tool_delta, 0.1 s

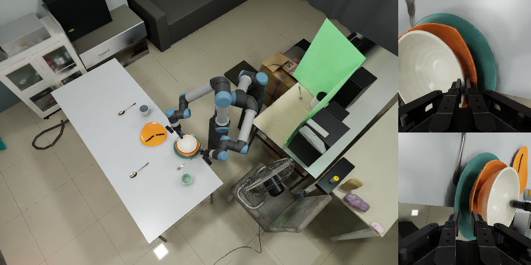R 7 1993 835, -58 71 40, -58 -70 41, 19. L -168 1994 984, 26 91 -31, -58 41 70, 5. Camera 2086, 0 89 46, 100 1 0

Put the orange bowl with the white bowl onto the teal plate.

R500500500500500500501 L499501506500500499514
